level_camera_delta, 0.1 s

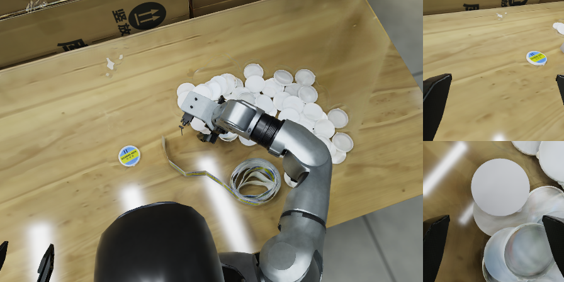R -6 717 297, -29 91 29, 49 -12 86, 71. L -337 598 -2, 8 24 97, 100 -4 -7, 82. Camera 763, 0 94 33, 100 0 0

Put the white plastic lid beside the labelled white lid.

R497492506502500501499
